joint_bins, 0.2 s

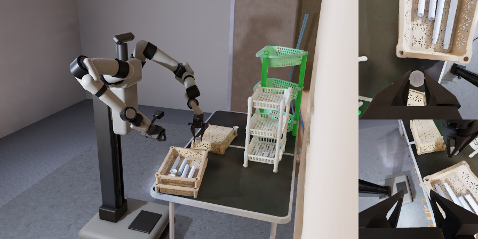R joints -22 109 -55 -138 33 -10 -29, 278 -185 161, 20 70 -69, 96 -28 0, 59. L joints -57 14 -68 -89 33 61 -26, 447 -79 131, 9 -31 -95, -97 -23 -2, 29. Camera 918 -1653 842, -32 88 -34, 94 34 0

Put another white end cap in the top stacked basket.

128 128 128 128 128 128 128 168 128 104 128 150 121 130 122 0
